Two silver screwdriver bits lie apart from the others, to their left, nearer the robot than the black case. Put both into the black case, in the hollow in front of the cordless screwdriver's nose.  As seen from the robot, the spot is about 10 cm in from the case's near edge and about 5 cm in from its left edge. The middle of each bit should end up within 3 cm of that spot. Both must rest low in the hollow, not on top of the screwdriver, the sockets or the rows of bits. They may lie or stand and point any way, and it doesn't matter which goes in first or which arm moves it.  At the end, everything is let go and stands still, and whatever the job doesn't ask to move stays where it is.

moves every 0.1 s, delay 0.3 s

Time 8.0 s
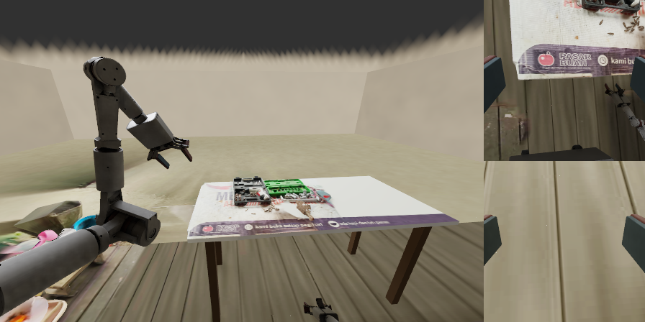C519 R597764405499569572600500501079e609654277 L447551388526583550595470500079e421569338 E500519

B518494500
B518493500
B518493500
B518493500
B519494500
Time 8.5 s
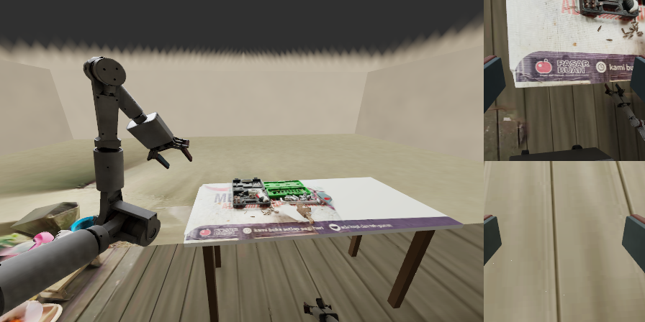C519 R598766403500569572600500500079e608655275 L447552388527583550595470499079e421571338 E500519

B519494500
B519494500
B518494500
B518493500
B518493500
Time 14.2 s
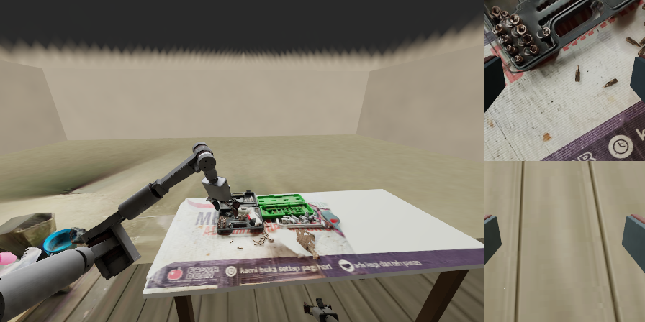C519 R597767405498569572600500502079e611657277 L486614391518593532588499452079e407586335 E500519

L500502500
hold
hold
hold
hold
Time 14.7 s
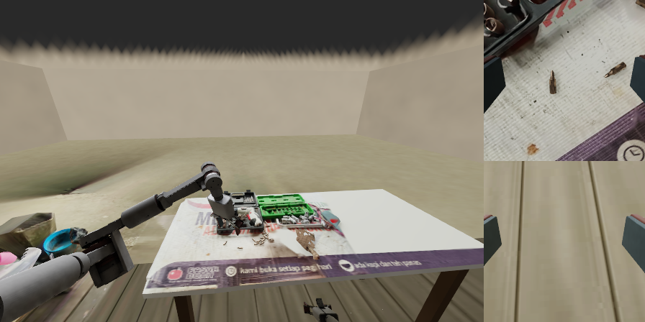C519 R597767405498569572600500502079e611657277 L488628388516595526585500447079e405589334 E500519

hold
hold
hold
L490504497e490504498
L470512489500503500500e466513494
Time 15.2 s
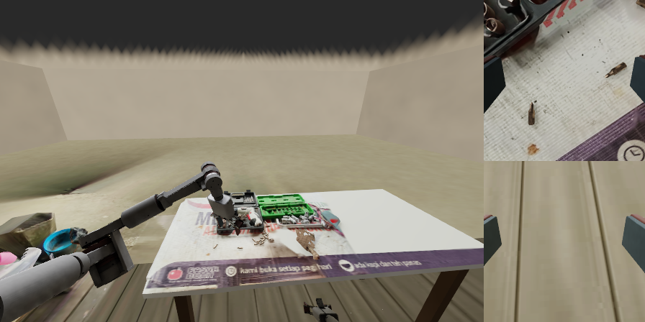C519 R597767405498569572600500502079e611657277 L488628388516595526585500447079e403590334 E500519

L455518482500506500500e450518489
L462516484500505500500e459514489
L483508493e483505495
L496502499
hold
hold
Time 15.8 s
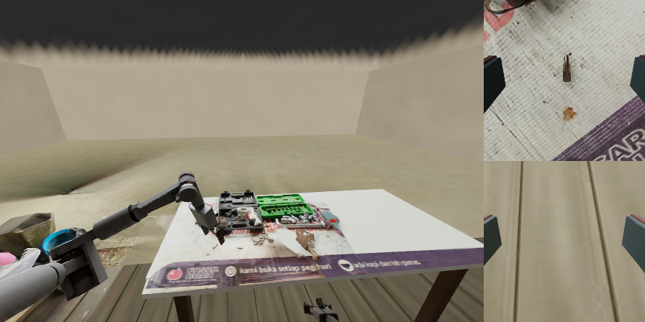C519 R597767405498569572600500503079e611657277 L472634382518595525581500442079e388595330 E500519

hold
L500502500500500501460
L501503499500500501460
L502503499500500500460e513520496
L501504500499500500476e516525494
L504504498499500499492
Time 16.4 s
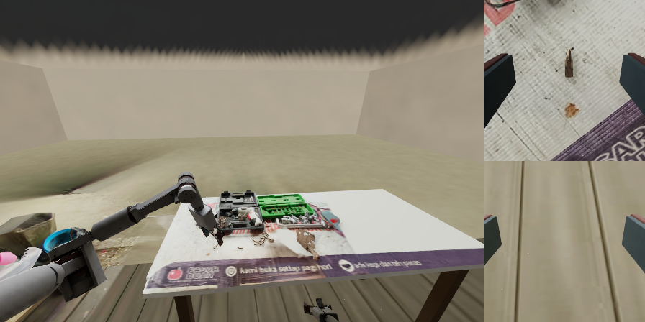C519 R597767405498569572600500502079e611657277 L472635381518595525581500442059e388596330 E500519

L502503499
L501504500
L501504500e509513496
L501504499e510515495
L502503498
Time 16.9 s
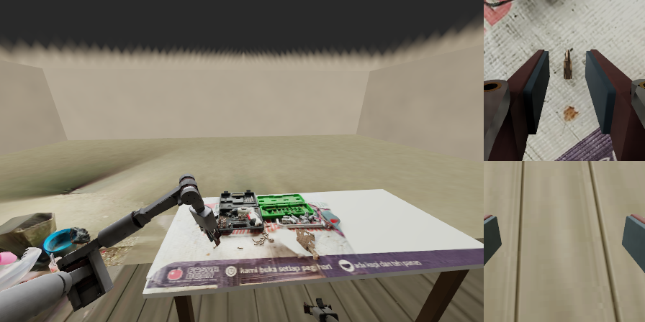C519 R597767405498569572600500502079e611657277 L473636382517595525581500442025e392602329 E500519

L501503499
L500504500
L500504500
L500504500e505509497
L500503500e507509497
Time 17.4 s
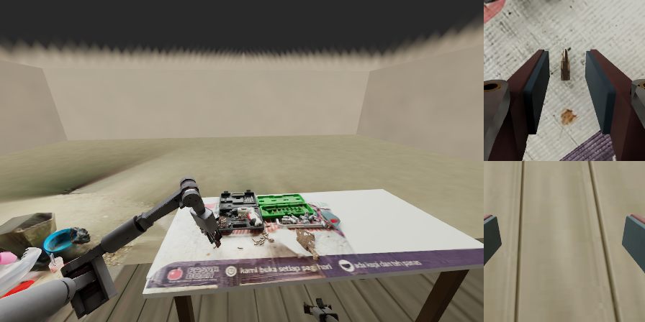C519 R597767405498569572600500502079e611657277 L473638381517595525581500442025e394606327 E500519

L501503499
L500503500
L500503500
L500503500
L500503500
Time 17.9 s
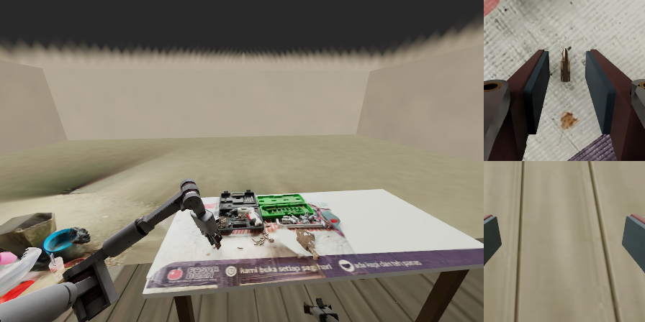C519 R597767405498569572600500502079e611657277 L473640381517595525581500442025e396609326 E500519

L500503500
L500504500e505507497
L500500500
L500500500
L500500500
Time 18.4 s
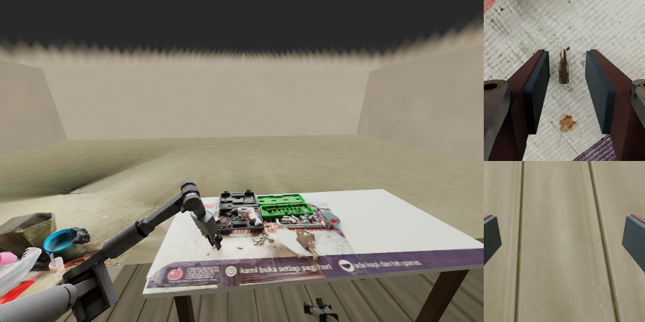C519 R597767405498569572600500502079e611657277 L473641381517595525581500441025e396610326 E500519

L499499499
hold
L500500500500500500481
L500500500500500500481
L500500500500500500491
hold
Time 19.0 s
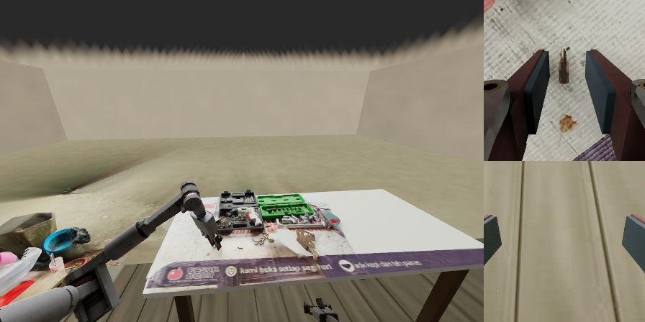C519 R597767405498569572600500502079e611657277 L474641381518595525581500441021e397611325 E500519

L500499500500500500505
hold
hold
hold
hold
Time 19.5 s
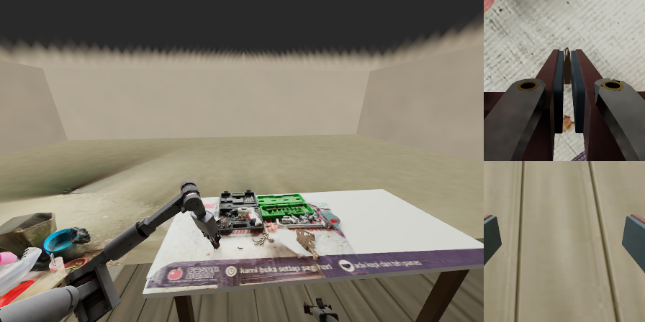C519 R597767405498569572600500502079e611657277 L474641381518595525581500441005e397611326 E500519

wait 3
L500492500
L500484500
L500473501
L500465501
L501462501
L501462501
L501478501
L501494501
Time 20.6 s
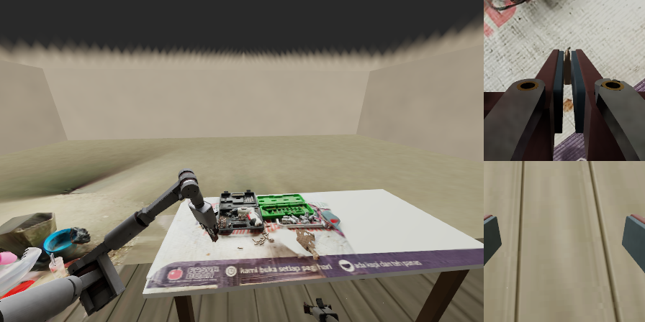C519 R597767405498569572600500502079e611657277 L473629381517596524581500441005e399605328 E500519

hold
hold
L501500503e501498501
L506501511500496500500e505494502
L511502522499491499500e511489504
L513502532499488499500e516484506
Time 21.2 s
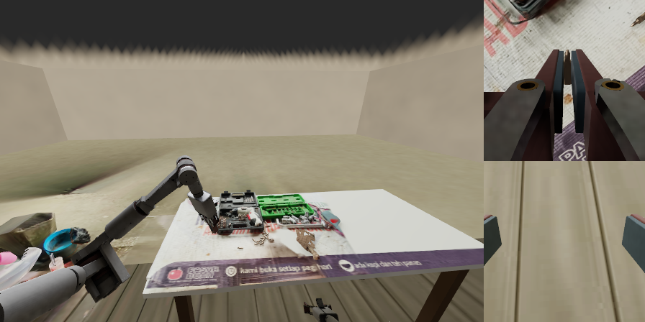C519 R597767405498569572600500502079e611657277 L473621382517595525581500442005e401599331 E500519

L514503539500485499500e519480506
L513504543500483499500e521477506
L509505544500483500500e523476506
L505504544501483500500e524475504
L502503542502483501500e522476503
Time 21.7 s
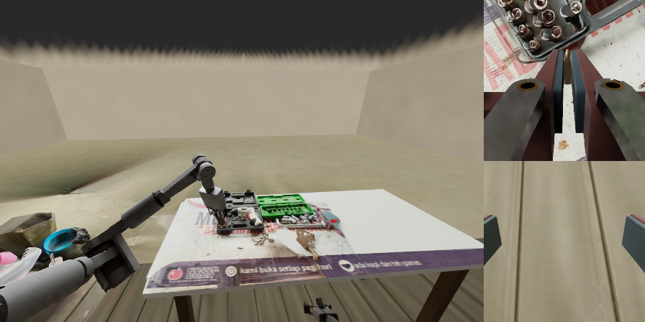C519 R597767405498569572600500502079e611657277 L479624397514595527592498461005e408592333 E500519

L498502537503485501500e520477502
L496501530503488501500e516482501
L495500522502491501500e513485500
L497499512501495501500e508491500
L499499504e503496500
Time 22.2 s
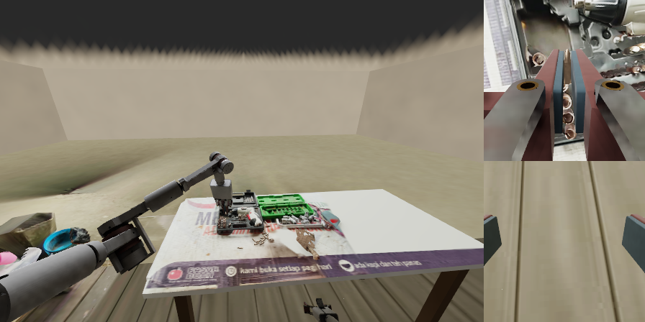C519 R597767405498569572600500502079e611657277 L480626420504594533600499491005e419580336 E500519

hold
hold
hold
hold
L501505501
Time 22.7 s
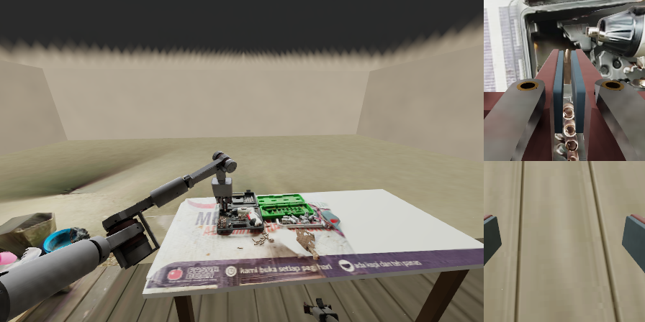C519 R597767405498569572600500502079e611657277 L479626424500594534600500498005e423577336 E500519

L502509501501499499500
L502510500
L502510500e508513497
L502509501e509512497
L504506500
L501505499
L500506500
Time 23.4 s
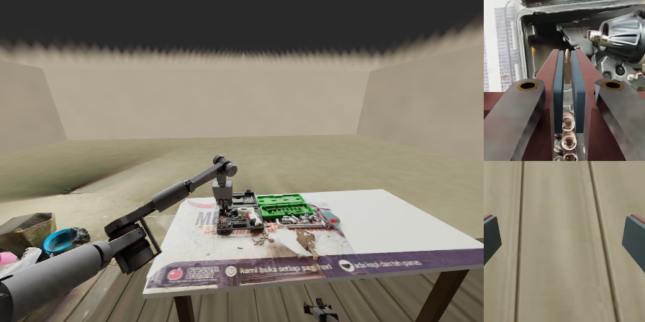C519 R597767405498569572600500502079e611657277 L479630425501593536600500499005e423580335 E500519

L500506500
L500505500
L500505500
L500504500
L500504500
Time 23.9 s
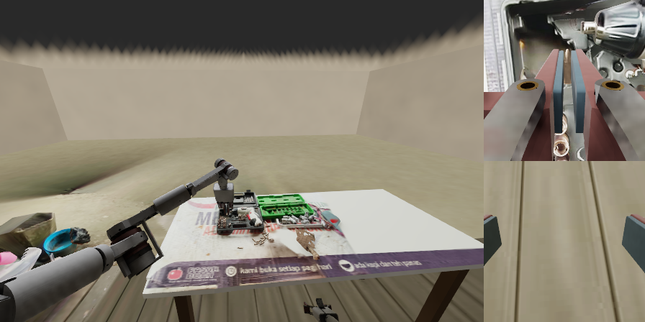C519 R597767405498569572600500502079e611657277 L481633425501594535600499498005e424583335 E500519

L500504500e503506498
L500505500e503507498
L501505499
L500504499
L500504500
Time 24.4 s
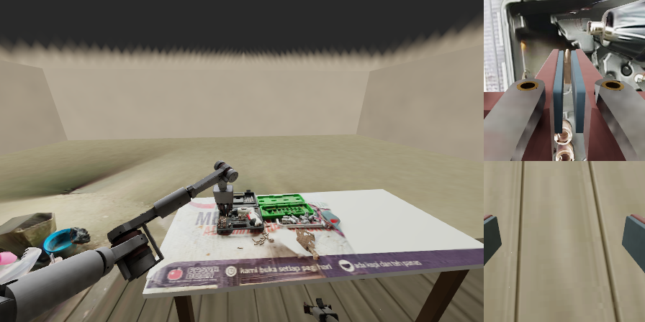C519 R597767405498569572600500502079e611657277 L480636425501593536600500499005e425585334 E500519

L500505500
L500505500
L500504500
hold
hold
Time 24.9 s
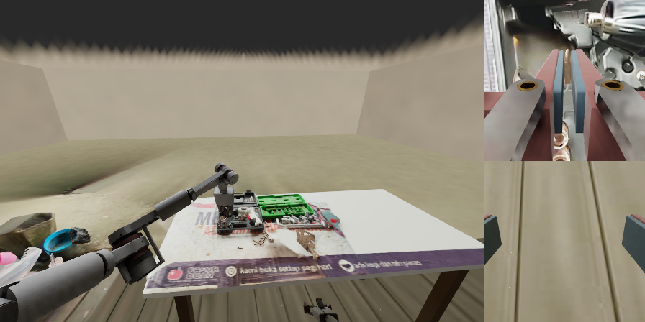C519 R597767405498569572600500502079e611657277 L481638425501593535600499499005e425586334 E500519

hold
hold
L500500500500500500509
L500500500500500500509
L500500500500500500506
hold
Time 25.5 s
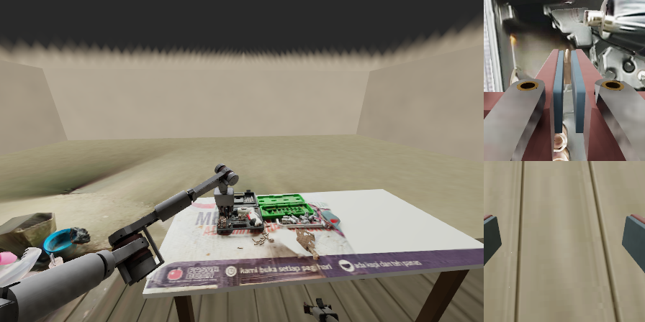C519 R597767405498569572600500502079e611657277 L481639425501593535600499498006e425587334 E500519

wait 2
L500488500
L500478500
L500470501500500500519
L500467500500500500519
L501467501501500500535
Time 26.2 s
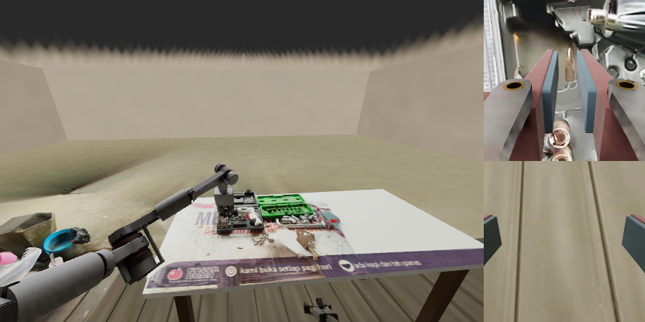C519 R597767405498569572600500502079e611657277 L480637425501594535600500499013e425585334 E500519

L501469501500500500525
L500470501500500500514
L501470501
L501483500
L500495500
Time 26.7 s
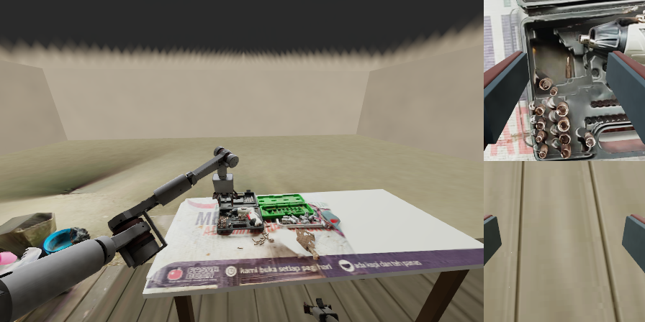C519 R597767405498569572600500502079e611657277 L480620425501594535600500499054e427575335 E500519

hold
hold
hold
hold
L501500499500502500500e499500500
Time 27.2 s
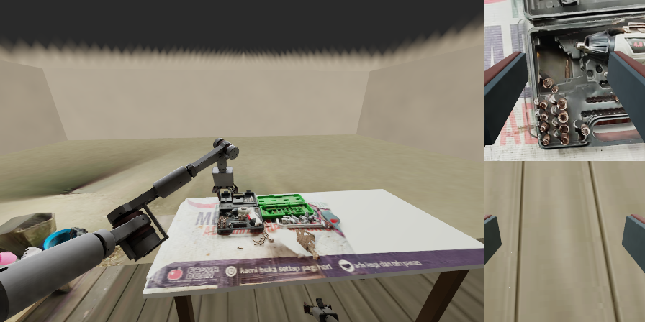C519 R597767405498569572600500502079e611657277 L480614425501593536600500499055e428571335 E500519

L504503496499506500500e497503500
L506506492498511501500e496506501
L509509487498516501500e493509501
L512511483498520501500e490512501
L513514480498524502500e489513501
L514515476498528502500e488515500
L514516471497530501500e487517500
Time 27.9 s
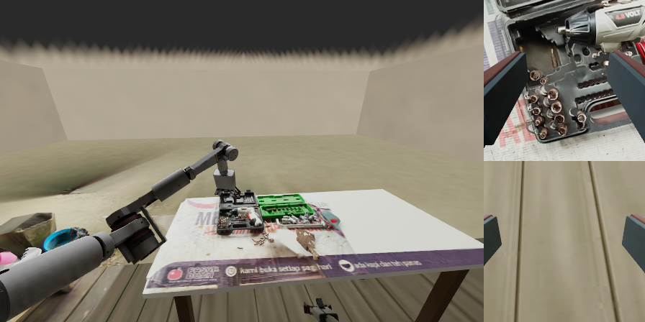C519 R597767405498569572600500502079e611657277 L485616420507594532597500478055e426574335 E500519

L514516468498531501500e486517499
L513516466499531501500e485518499
L511516464499531500500e486518498
L510515463499531499500e486517498
L509514463499529499500e487515498
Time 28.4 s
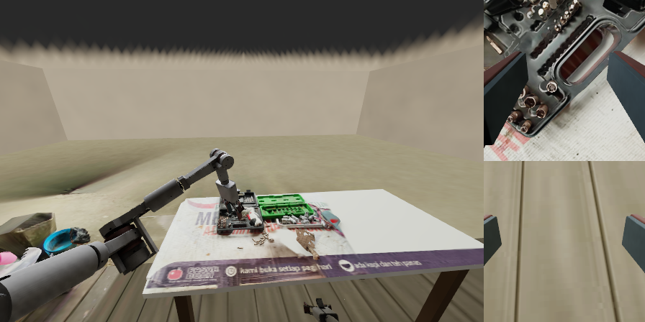C519 R597767405498569572600500502079e611657277 L493624405520596521570501429055e419582335 E500519

L506512466500526499500e488514497
L505511469500523499500e490512497
L503509474500519499500e491510498
L501506481500514499500e493507498
L501503489500508499500e496505499
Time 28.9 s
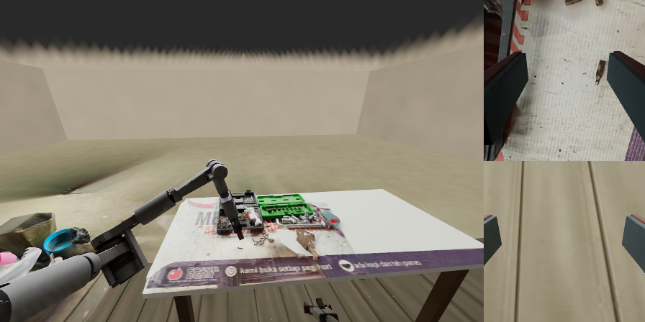C519 R597767405498569572600500502079e611657277 L498632386529596507522500402055e413590334 E500519

L501501496e498502499
hold
hold
hold
hold
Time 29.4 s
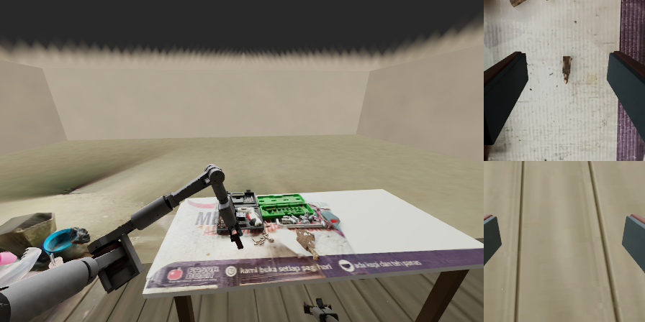C519 R597767405498569572600500502079e611657277 L499634379531595501505500400055e410593333 E500519

L500502499500501500471
L499504499500501500471
L499504499500501500482
L500504500e508513496
L500502500e510513495
L502503498
L501504499
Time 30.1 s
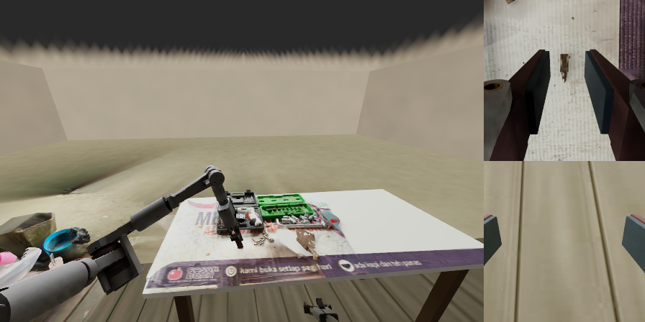C519 R597767405498569572600500502079e611657277 L498636380530595501503500400025e410594333 E500519

L500504500500501500500
L499504500
L500502499
L500503499e504506498
L500504500e504507497
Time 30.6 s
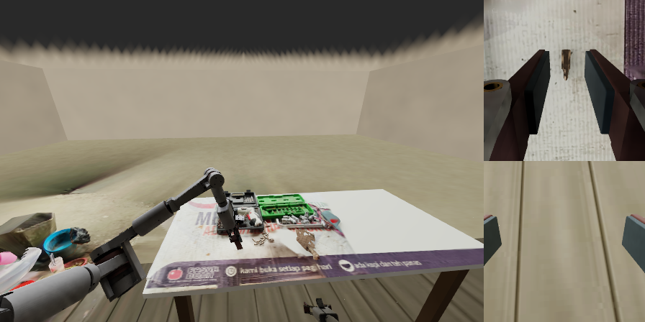C519 R597767405498569572600500502079e611657277 L498637379530595501503500400025e412598332 E500519

L501504499
L500504500
L500502500
L500502500
L501503500
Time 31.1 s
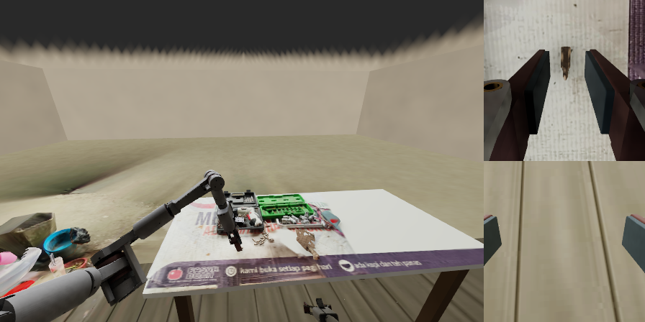C519 R597767405498569572600500502079e611657277 L498640379530595501503500400025e412601331 E500519

L500503500
L500503499
L500503500
L500500500
L500500500
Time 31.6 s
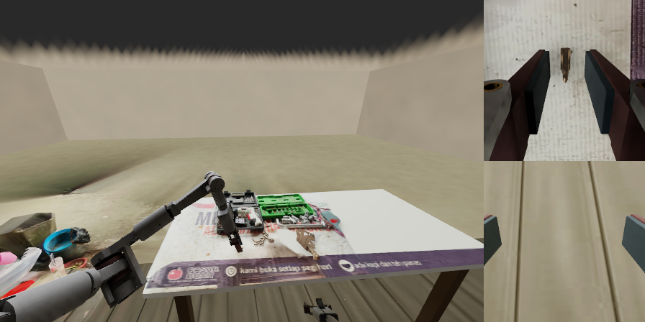C519 R597767405498569572600500502079e611657277 L498641379530595501502500400025e412601331 E500519

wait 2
L500501500500500500481
L500500500500500500481
L500500501500500500489
L500501499
hold
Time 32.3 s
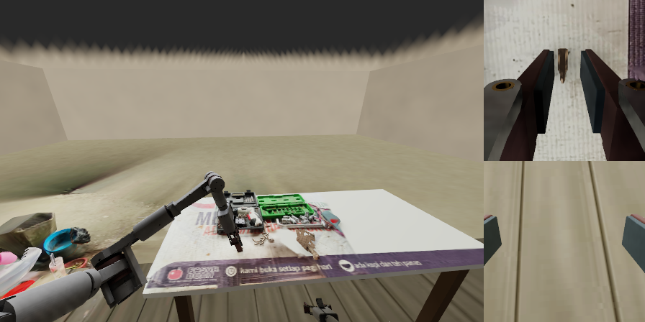C519 R597767405498569572600500502079e611657277 L498641379531595501502500400011e412601331 E500519

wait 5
L500492500
L500484500
L500470500
L500459501
L501455502
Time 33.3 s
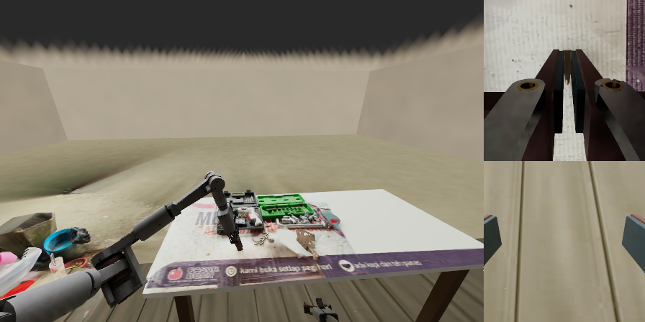C519 R597767405498569572600500502079e611657277 L498640379530595500502500400005e413600331 E500519

L501455501
L501474501
L501493501e505500500
Le504504499
hold
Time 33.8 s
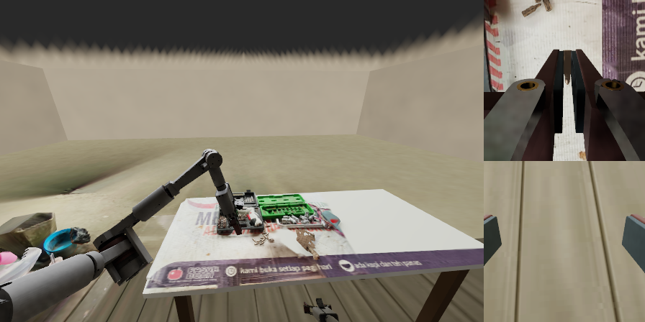C519 R597767405498569572600500502079e611657277 L498620379530595501502500400005e415589334 E500519

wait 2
L500500502500499500500e500500500
L501502506500494501500e501499500
L500503511499489501500e503497500
L500504516498485501500e504495501
L500505522498480502500e505493501
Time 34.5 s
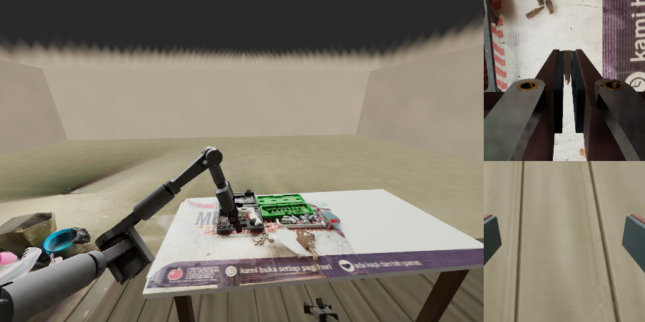C519 R597767405498569572600500502079e611657277 L498619380530595501505500400005e417588334 E500519

L499506525499476502500e507492501
L498506528499473502500e506491501
L496507530499472502500e508489501
L494506532500471502500e508490501
L491506533501470501500e508490501
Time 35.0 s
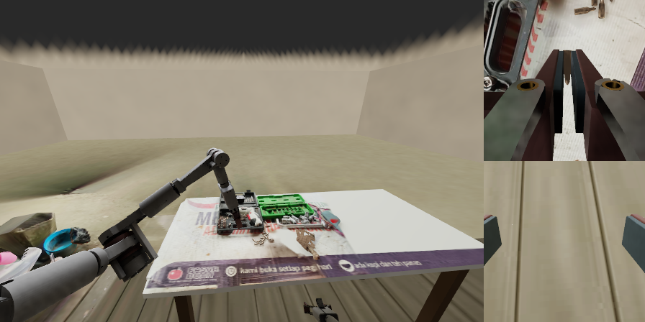C519 R597767405498569572600500502079e611657277 L497622391525596509542497409005e419586335 E500519

L490505532502470500500e507490501
L489504531503471500500e508489500
L488503530503473500500e509489500
L487501528503475500500e509489500
L487500524504477500500e507490500
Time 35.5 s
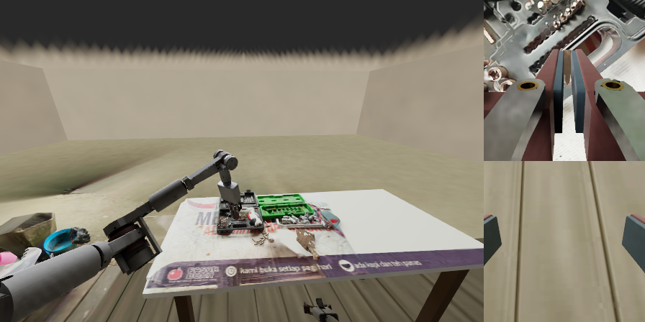C519 R597767405498569572600500502079e611657277 L493626409515596522586499448005e423580335 E500519

L488500521504481499500e506493500
L489499517503485499500e505494500
L493499512502489500500e505494500
L496499507501494500500e503496500
L499499502e500499500
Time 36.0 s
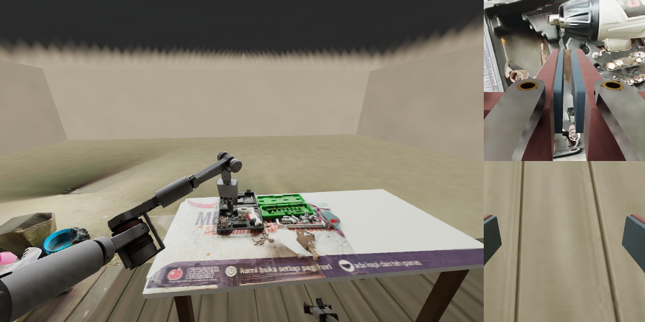C519 R597767405498569572600500502079e611657277 L486627422503594533599500490005e427576335 E500519

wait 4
L500504500
L500509500
L500510500
L500509500e503513498
L499508500501499500500e504514497
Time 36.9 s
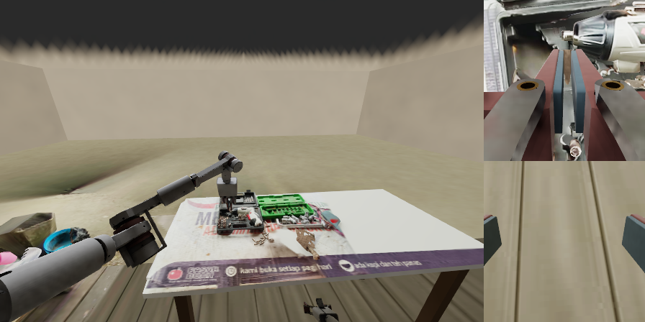C519 R597767405498569572600500502079e611657277 L485627425501594535600500498005e428575335 E500519

L501508499
L501506500
L500505500
L500505500
L500505500
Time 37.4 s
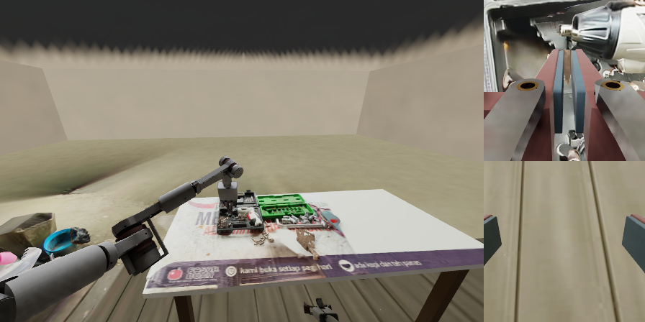C519 R597767405498569572600500502079e611657277 L485631425501593536600500498005e429580334 E500519

L500505500
L500505500
L500504500
L500504500
L499504500
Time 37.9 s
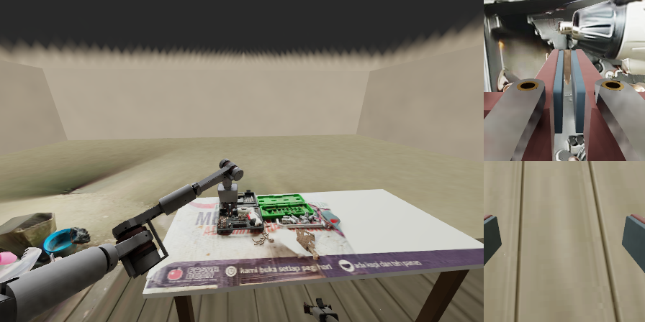C519 R597767405498569572600500502079e611657277 L485634425501593536600500498005e429581334 E500519

L500504499
L500504500
L500505500
L500505500e504505498
L500503500
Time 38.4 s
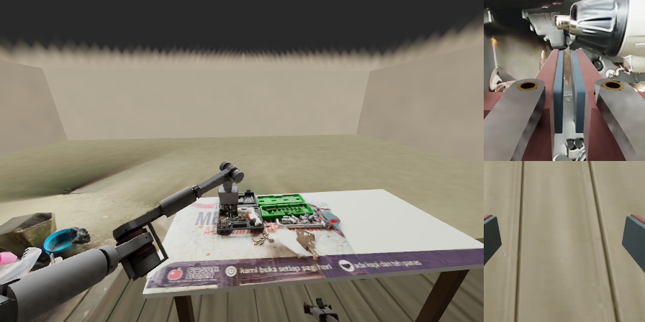C519 R597767405498569572600500502079e611657277 L486636425501593535600499498005e429583334 E500519

hold
hold
hold
hold
L500499500500500500509
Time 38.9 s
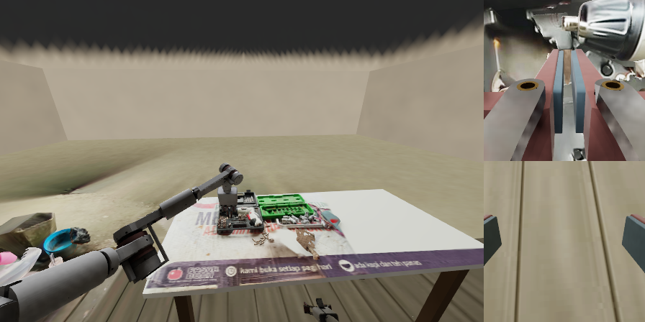C519 R597767405498569572600500502079e611657277 L484638425500593536600500499005e429584333 E500519

L500499500500500500509
L500500500500500500506
hold
hold
hold
L500489500
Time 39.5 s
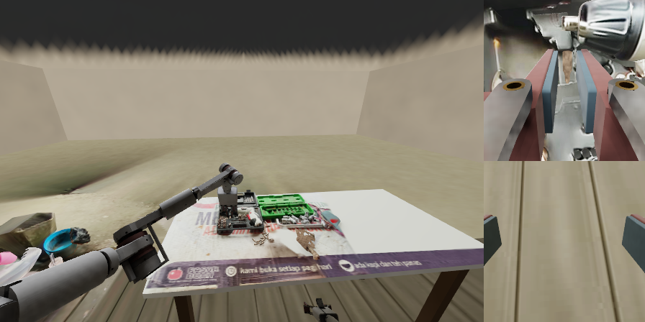C519 R597767405498569572600500502079e611657277 L484638425500593536600500499013e429584334 E500519

L500478500
L500472501500500500519
L500471501500500500519
L500469501500500500540
L500468500500500500540
L501467500501500500536
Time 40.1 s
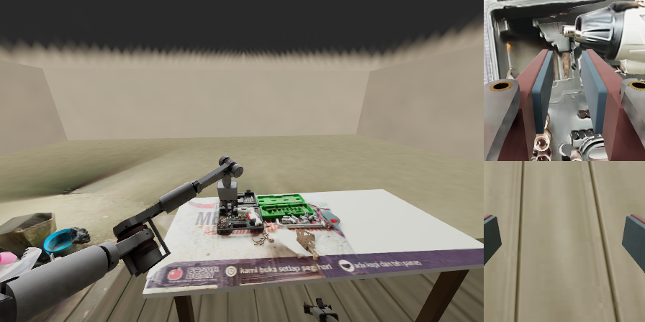C519 R597767405498569572600500502079e611657277 L484629425501594535600500499025e430579334 E500519

L501467501501500500518
L500481501500500500506
L501495500
hold
hold
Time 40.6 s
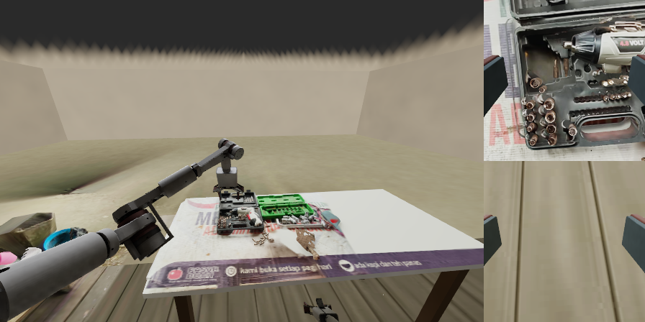C519 R597767405498569572600500502079e611657277 L484613425500593536600500499077e432569334 E500519

hold
hold
hold
hold
hold
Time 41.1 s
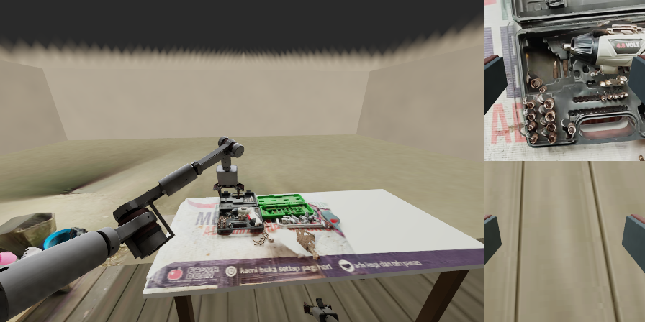C519 R597767405498569572600500502079e611657277 L485612425501593536600500498078e433568334 E500519

hold
hold
hold
hold
hold
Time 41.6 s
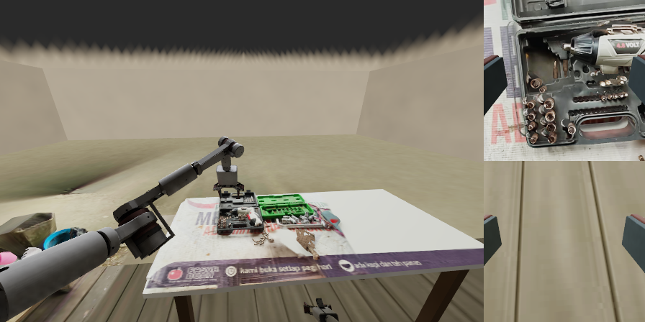C519 R597767405498569572600500502079e611657277 L485612425501593536600500498078e433568334 E500519

hold
hold
hold
hold
hold
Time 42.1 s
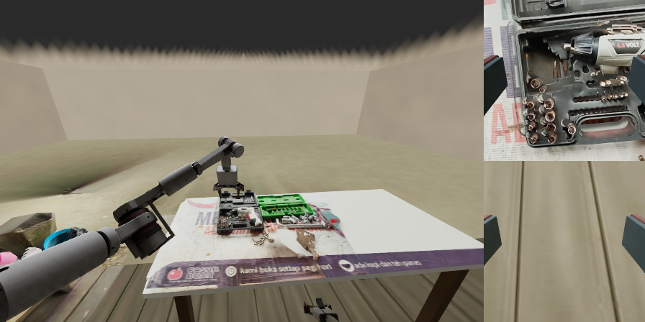C519 R597767405498569572600500502079e611657277 L485612425501593536600500498078e433568334 E500519

done
